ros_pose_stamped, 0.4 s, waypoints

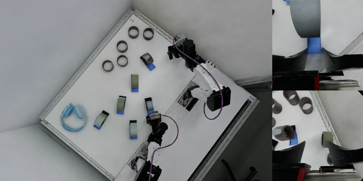R 303 -458 146, 69 -29 -66, -41 -91 -3, 87. L 131 -9 25, 62 -53 -58, -65 -76 1, 54. Camera 292 -6 1184, 4 -6 -100, -78 -62 1
right_pose: {position: {x: 0.3034, y: -0.4583, z: 0.1463}, orientation: {x: 0.890, y: -0.196, z: 0.406, w: 0.073}}
right_gripper: {position: 0.0866}
left_pose: {position: {x: 0.1306, y: -0.0085, z: 0.0248}, orientation: {x: 0.833, y: -0.305, z: 0.431, w: 0.162}}
left_gripper: {position: 0.0539}

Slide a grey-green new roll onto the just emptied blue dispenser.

right_pose: {position: {x: 0.2862, y: -0.4956, z: 0.1687}, orientation: {x: 0.869, y: -0.216, z: 0.433, w: 0.107}}
right_gripper: {position: 0.0864}
left_pose: {position: {x: 0.1307, y: -0.0083, z: 0.0246}, orientation: {x: 0.833, y: -0.305, z: 0.431, w: 0.162}}
left_gripper: {position: 0.0301}
